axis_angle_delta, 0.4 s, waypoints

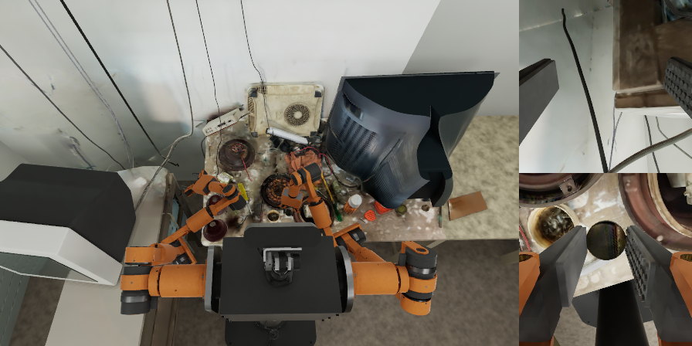R 368 -85 119, -1 1 -100, -34 -94 0, 29. L 509 372 158, 44 64 -63, -82 57 1, 70. Camera -143 45 1460, 47 0 -88, -1 -100 -1

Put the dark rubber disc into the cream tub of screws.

right position: 1.1 7.0 -2.9; rotation: 0.06 -1.00 -0.08 0.5; gripper: 2.4
left position: -0.1 -0.5 -0.2; rotation: -0.10 -0.99 0.07 0.2; gripper: 7.3
